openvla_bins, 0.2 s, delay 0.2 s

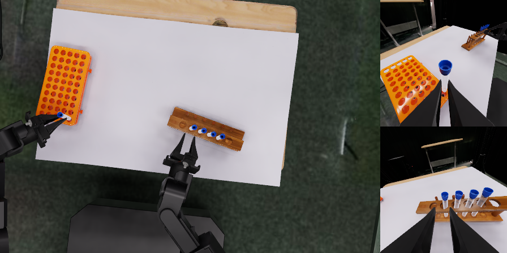R -5 37 1396, 25 -90 36, 94 31 13, 27. L -380 -25 1389, 79 -42 45, 49 87 -7, 11. Camera 1507, 0 -4 -100

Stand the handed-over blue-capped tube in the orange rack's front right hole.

128 128 127 128 128 128 70 128 128 128 128 128 128 13
